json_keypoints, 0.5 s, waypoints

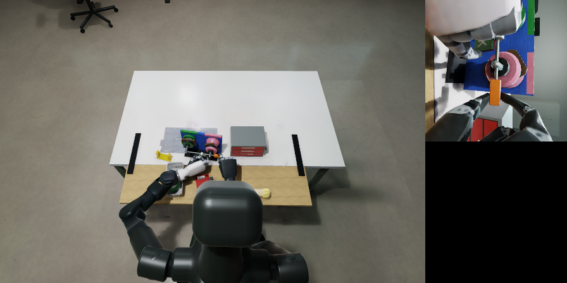R 538 26 127, 89 33 -31, 33 1 94, 12, tips 8 95 172, 9 129 185, -5 90 119, -23 94 124, -42 95 121. L 553 115 91, 99 -11 -10, -11 -99 -1, 39, tips -14 107 165, -14 169 173, 1 110 113, 22 112 112, 38 116 113. Camera -89 12 1257, 53 4 -85, 4 -100 -1
{"right": {"points": [431.2, -13.6, 164.0, 532.7, 26.2, 111.4, 543.2, 26.6, 141.7], "thumb": [7.7, 95.3, 172.1], "index": [9.4, 129.1, 185.1], "middle": [-4.5, 90.0, 119.5], "ring": [-23.4, 94.1, 124.4], "little": [-42.0, 95.4, 121.2]}, "left": {"points": [433.9, 128.5, 103.0, 549.2, 85.9, 91.2, 555.9, 144.1, 91.5], "thumb": [-13.9, 106.5, 165.1], "index": [-13.8, 168.9, 173.0], "middle": [1.0, 109.8, 112.6], "ring": [21.6, 111.8, 112.4], "little": [37.8, 115.5, 112.8]}}

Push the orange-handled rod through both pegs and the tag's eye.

{"right": {"points": [430.5, -0.7, 161.9, 530.1, 37.4, 101.0, 546.6, 37.4, 149.9], "thumb": [7.7, 93.3, 172.9], "index": [8.9, 136.7, 187.6], "little": [-41.9, 95.4, 121.0]}, "left": {"points": [434.0, 128.6, 103.3, 551.5, 105.1, 91.5, 553.8, 125.0, 91.6], "thumb": [-14.0, 105.9, 165.2], "index": [-13.8, 169.2, 173.0], "little": [37.8, 115.5, 112.7]}}
